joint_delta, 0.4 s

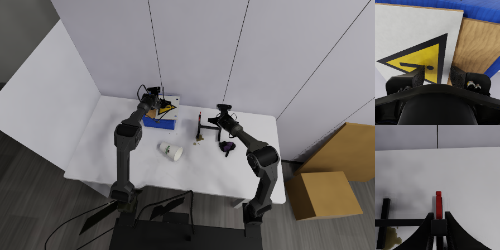R joints 28 108 -79 -34 40 53, 449 -149 146, 54 -9 -84, -8 -100 5, 12. L joints -9 124 -100 -1 38 -12, 546 228 122, 49 -8 -87, -7 99 -12, 42. Camera -171 22 1090, 52 2 -85, 8 -100 2

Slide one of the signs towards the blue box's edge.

R676478530395640836488 L445486508585515351499
